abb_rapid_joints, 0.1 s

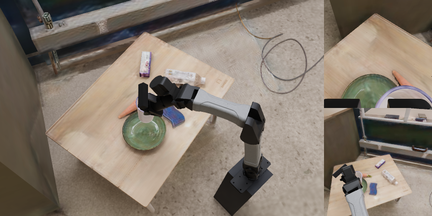R joints 24 104 101 -40 -14 -23, 433 219 214, 55 51 -66, 75 -65 13, 5. Camera -65 576 1311, 37 -33 -87, -66 -75 0
MoveAbsJ [23.9,104.3,101.1,-39.6,-14.0,-22.6], vmax, fine, tool0;
g_MoveTo 4.5;

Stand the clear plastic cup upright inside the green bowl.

MoveAbsJ [28.3,107.0,97.2,-36.3,-12.7,-21.9], vmax, fine, tool0;
g_MoveTo 0.0;
